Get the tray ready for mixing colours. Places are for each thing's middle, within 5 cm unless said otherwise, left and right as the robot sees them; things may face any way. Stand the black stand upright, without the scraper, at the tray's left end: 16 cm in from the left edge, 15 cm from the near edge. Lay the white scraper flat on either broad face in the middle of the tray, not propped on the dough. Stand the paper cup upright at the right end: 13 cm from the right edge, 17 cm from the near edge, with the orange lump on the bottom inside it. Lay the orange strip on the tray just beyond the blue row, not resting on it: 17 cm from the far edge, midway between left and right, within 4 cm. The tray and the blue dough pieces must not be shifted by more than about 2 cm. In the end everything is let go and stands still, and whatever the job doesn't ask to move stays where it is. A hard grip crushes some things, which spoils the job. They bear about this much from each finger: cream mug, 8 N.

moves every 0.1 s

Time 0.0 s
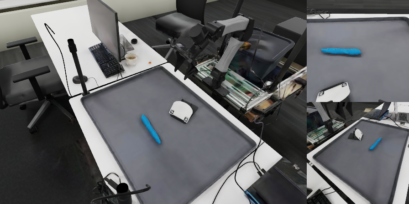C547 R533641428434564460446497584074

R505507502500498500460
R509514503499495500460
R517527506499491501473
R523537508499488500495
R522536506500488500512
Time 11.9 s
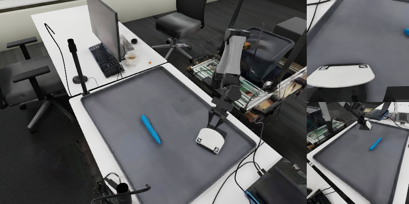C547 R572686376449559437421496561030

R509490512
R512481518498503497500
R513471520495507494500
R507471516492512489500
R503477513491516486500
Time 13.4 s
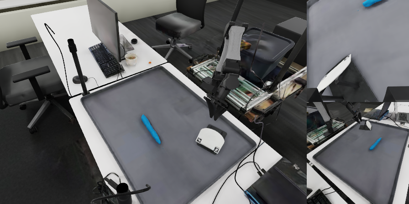C547 R574677386450570449470541586030

R496476493484519480500
R496476493484520480500
R496475492484520480500
R496476493484520480500
R496476493484520480500
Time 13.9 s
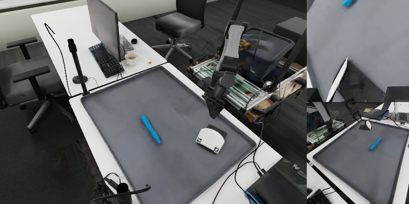C547 R573675387454575452502555583030

R496475493484520481500
R496475493484520481500
R495474493483520481500
R495474493484519482500
R495475493485517483500
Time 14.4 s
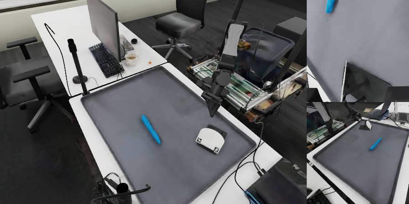C547 R571673387458578453533561572030

R497477493488512488500
R497479493490507493500
R498480494492504496500
R497480494493503498500
R497480494493502499500
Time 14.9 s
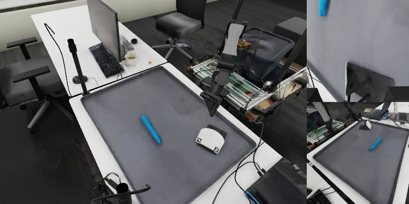C547 R571672387461579453544561566030

R496481494494502500500
R497482494494501500500
R498488496496500500500
R499496498
hold
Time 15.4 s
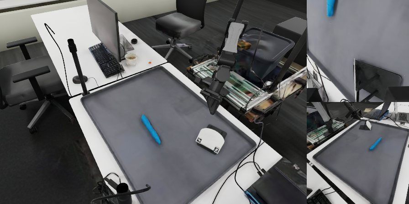C547 R571667386460576449545565562030

hold
hold
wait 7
R495508495500499501500
R491515490500497501500
R485525483500495500500
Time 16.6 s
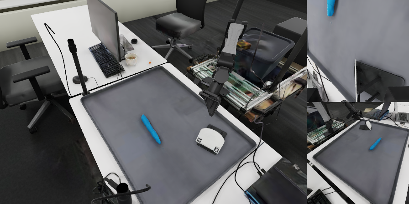C547 R568669384461576449544565562030

R483531479501494500500
R488524482500494500500
R491521481499495501500
R491516478497496502500
R489517477497498502500
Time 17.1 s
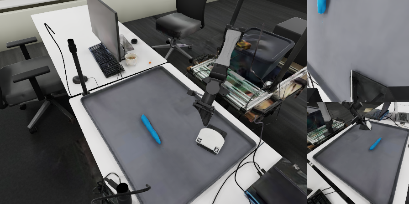C547 R563681378464578449542562566030

R488518478497499501500
R492508484497499501500
R494498489496499502500
R497493492496499502500
R498493494497499502500
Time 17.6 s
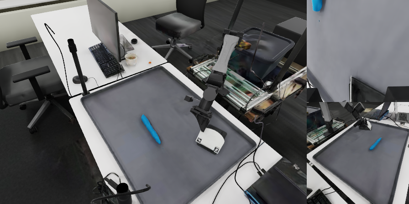C547 R561685374464577448541563565030

R499495496498500501492
R499496498499500501492
R499497498499500500484
R500498499500500500488
R500499499500500500489
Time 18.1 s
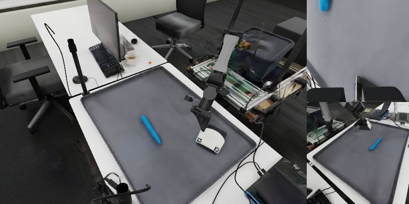C547 R560683372463575446540566564001

R502503503
R503505504
R503505504
R503499505
R503494505
R503484505
R502474503
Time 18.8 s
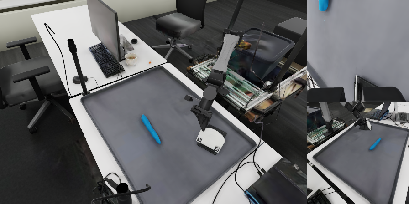C547 R560683373464577447541564565001

R501469502
R500467500
R500475500
R501485502
R501492502
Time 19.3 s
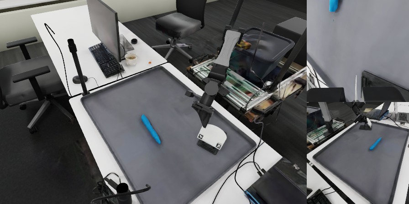C547 R560676372464577448541564565001

R501493502
R500491500
R500490499
R500490499
R499491499
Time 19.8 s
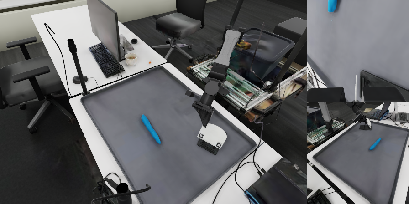C547 R561676373464578448541563566001

R499493498
R499497498
hold
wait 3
R492502505499501501500
R485503510498502502500
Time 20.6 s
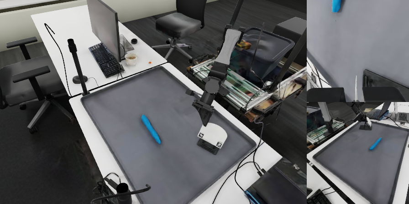C547 R560674373463576447541564565001

R474504518496505504500
R466506524494506505500
R469506523494506505500
R468504521493505506500
R468502519492504507500
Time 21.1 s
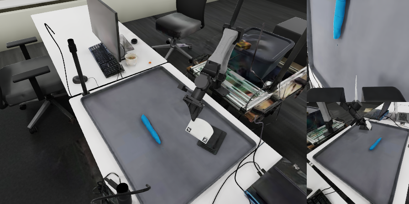C547 R547676383454572448544569557001

R468501519492504507500
R466502520492505507500
R466501520492505508500
R468501519492504507500
R467502520492504508500
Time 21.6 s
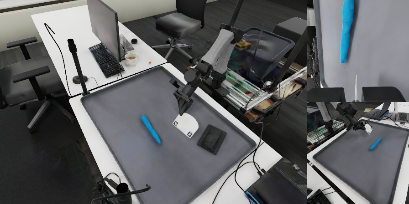C547 R533677393444565448544576547001

R466502521492504508500
R468505520493504507500
R468509520494504506500
R468512520494504506500
R470514520495504505500
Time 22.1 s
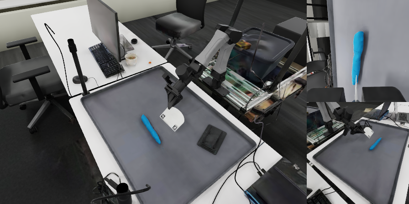C547 R518676403433555449541584536001

R470517521494504505500
R473517519494503505500
R480517514495502504500
R488520509497501503500
R494521505497499503500
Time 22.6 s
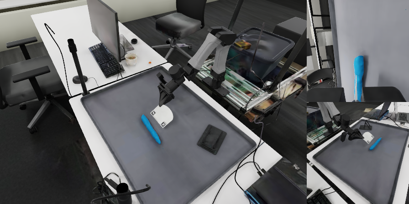C547 R508680410427548451539588529001

R496523504498499502500
R497524505
R499522504
R502519502
R504519502
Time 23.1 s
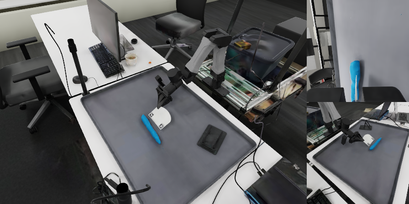C547 R506685410427546450537589527001

R504520503
R504521503
R505521503
R505518504
R505515504
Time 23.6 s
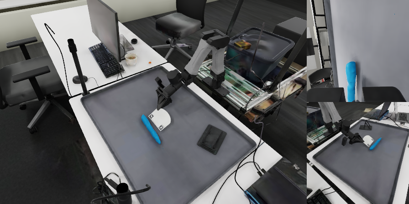C547 R506688410426546450536589527001

R505513503
R505513503
R505513503500500499526
R505513503501500498526
R503508502500500499516
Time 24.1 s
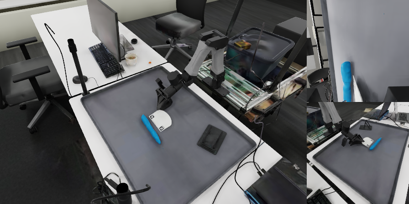C547 R507691411427547450537589528028

R501502501
hold
hold
hold
hold
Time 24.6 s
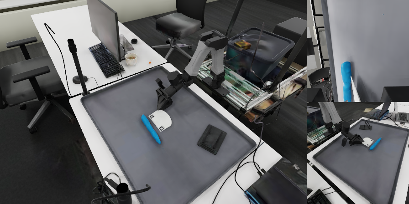C547 R507691411427545449537589527025

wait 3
R507500505
R515499511
R525496519
R528485523
R519470531499500503500
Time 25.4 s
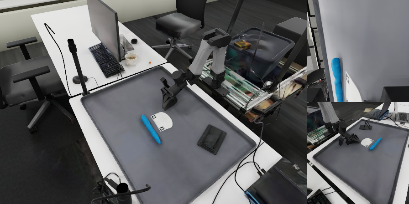C547 R516693418428549451540587528025

R507460536499499504500
R497460539502499503500
R497470538505498500500
R501483532507496496500
R499492532510496495500
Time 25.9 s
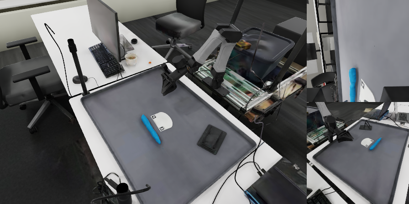C547 R513679434424545454536589528025

R497496535512496495500
R496497536513497496500
R495497538514497496500
R495496538515497497500
R494495537515497498500
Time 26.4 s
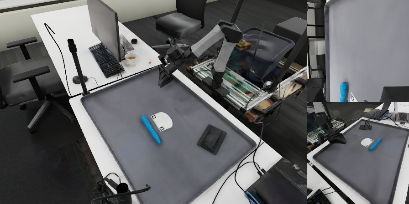C547 R509679449425554461540583539025

R494496538516497498500
R494498539516497497500
R494501538515497496500
R493503539515497495500
R494504539515498495500
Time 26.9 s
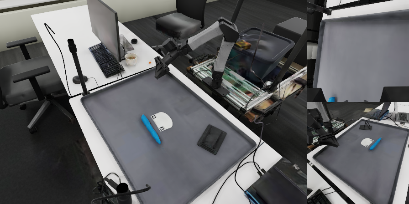C547 R504676467426561473540574554025

R494503538515498495500
R493501540516498496500
R492501543516499496500
R491501543516500496500
R491501544517500496500
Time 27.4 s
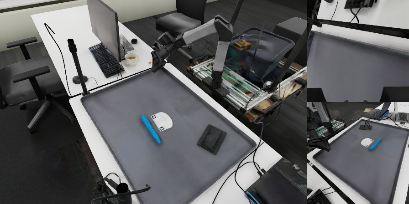C547 R499676483427566483542562566025

R491501544517500496500
R492500543516500496500
R492499545517500496500
R491499546517501496500
R491499544516501496500
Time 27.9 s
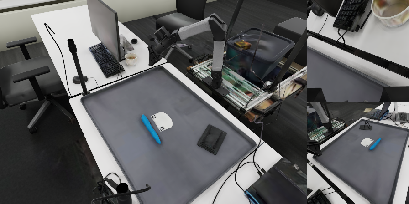C547 R494676498428569495543550575025

R491499545516501496500
R491499545516501495500
R491499545516501496500
R491498545517501496500
R492498546517501496500
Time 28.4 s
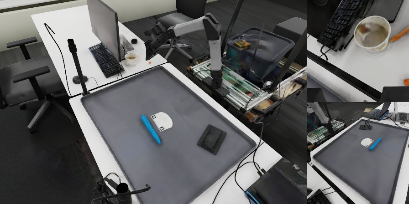C547 R489676517430570510545533583025

R491498545516501496500
R492498543515501496500
R494498538514501496500
R496498532512501496500
R496498526510500496500
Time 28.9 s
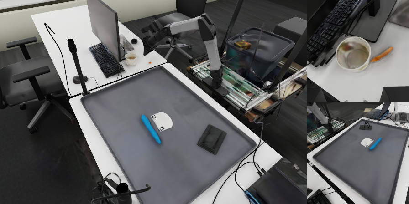C547 R485676530431569521546520587025

R497498522508501496500
R499498515506501497500
R501498513505501497500
R501498511504501497500
R500498513504501497500
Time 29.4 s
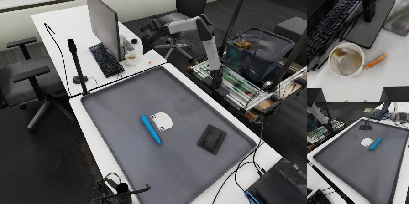C547 R483676535431568525546514588025

R499498513504501497500
R500498513504501497500
R500498512504501497500
R501498509503501497500
R502499506503501498500
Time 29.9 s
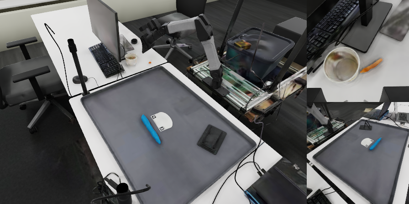C547 R482675539432568527545510588025

R503499504502501498500
R503499503
R502499503
R502499503
R502499502
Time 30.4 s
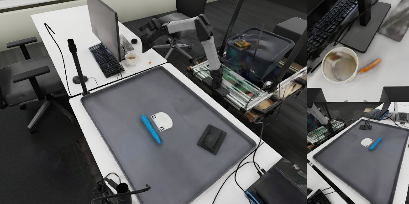C547 R482676540432568528546509588025

R502499502
R501498501
R500498501
hold
hold
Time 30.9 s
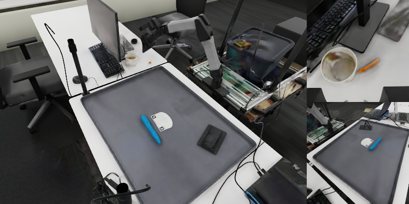C547 R483675540433568529546508588025

hold
hold
R493501503
R486502506
R474503512501500502500
R466505514501500503500
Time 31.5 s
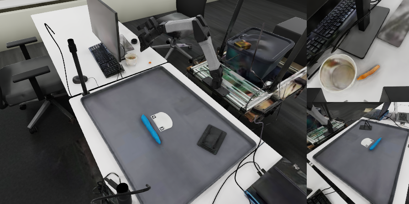C547 R477675543432567530546508588025

R472506511
R470506511501500502500
R469506511500500502500
R472503509
R479509506500500501500
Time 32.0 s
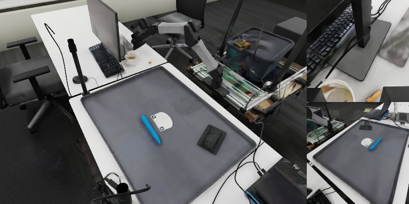C547 R465677551429563532546507588025

R486515501
R489521500
R492525499
R497525497
R496521497
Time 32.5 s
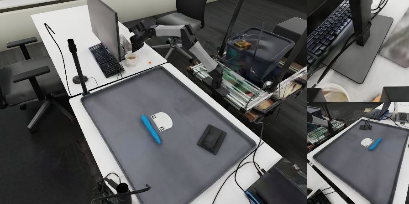C547 R462683552431565531547507588025

R496517497
R495516497
R496513497
R496510497
R496508497
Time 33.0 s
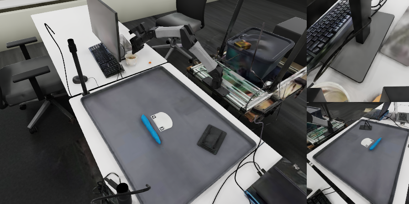C547 R462686552431565531547507588025

R496507497
R496508497
R497508496
R497508496499500501482
R498506496499501501482
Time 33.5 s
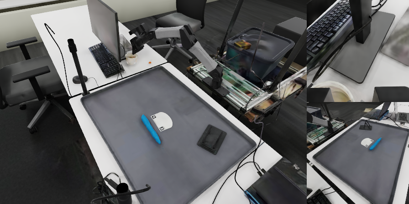C547 R462687552430564532547508588010

R498502497500500501492
R500502498
R502502498
R502502498
R502502498
R502501498
R503495498
R504489497
R506481496
R509473495
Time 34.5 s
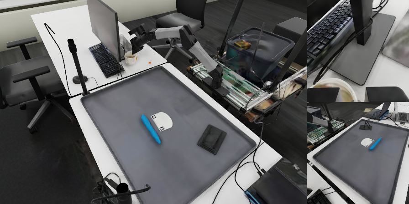C547 R461687552429563532547508588005

R516465492
R521456489
R521452490
R516448493502500504500
R507452498503500506500
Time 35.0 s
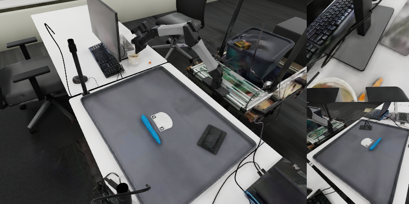C547 R468683548433568530547508588005

R502461500503500506500
R500469502502500505500
R500474502502500504500
R500473502502500504500
R499473503502500505500
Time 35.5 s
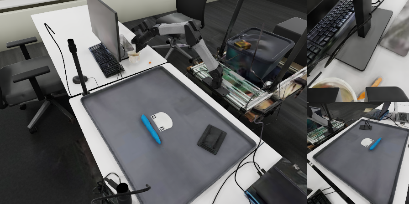C547 R469681548432567530547508588005

R499473503502500505500
R498474503503500505500
R498481502502500504500
R498491502
R498500502
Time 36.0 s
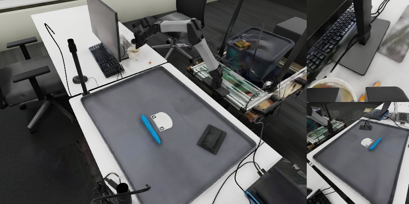C547 R469673548430564532547508588005

R498504501
R497504501
R498504501
R498504501
R498505500
R498505500
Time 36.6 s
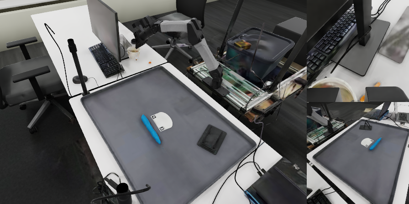C547 R468672548429563532547508588005

R498505500
R499506501
R500507501
R499507500
R499506499
R500504499
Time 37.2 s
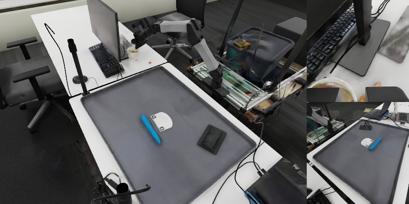C547 R468674548430563532547508588005

hold
hold
hold
R504500492500499500500
R508500485500497499500
R516500472500495499500
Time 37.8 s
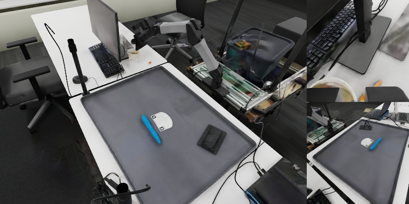C547 R469678547431565531547508588005

R521490462500493500500
R516476463502492504500
R511465463504491507500
R510465465505491509500
R514473466504492506500
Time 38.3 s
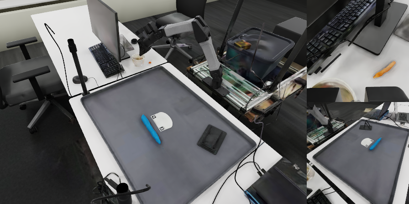C547 R477678532429567523538509592005

R517480463503492505500
R517483462502492504500
R518485463502492503500
R518483463502491504500
R518482462502491504500
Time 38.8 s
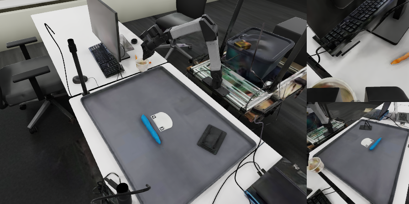C547 R483677517427566516529509595005

R518483464502492504500
R518484462502492504500
R520485461502492504500
R520487464502492503500
R520488463502492503500
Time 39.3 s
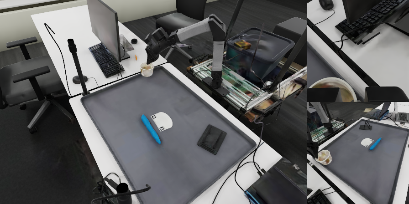C547 R490675501425565508518509598005

R520489463502492503500
R520491465501493502500
R519498468501493502500
R517503473501495502500
R515504482501497502500
